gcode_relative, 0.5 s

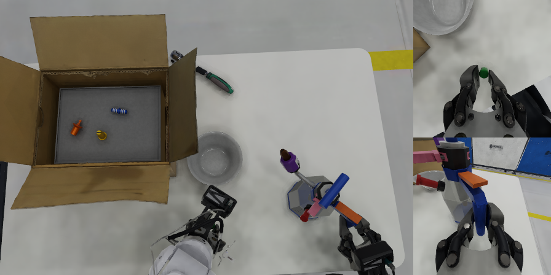R 317 -305 97, 96 24 -10, 25 -97 6, 18. L 318 5 55, 37 -26 -89, -59 -81 -1, 19. Camera 302 16 970, 24 -2 -97, -6 -100 0

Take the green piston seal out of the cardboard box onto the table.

T1 G91 G1 X0.0 Y0.0 Z0.0 A0.0 B0.0 C0.0 S0.0
T2 G91 G1 X-0.4 Y0.3 Z-25.7 A0.4 B0.6 C0.0 S36.2
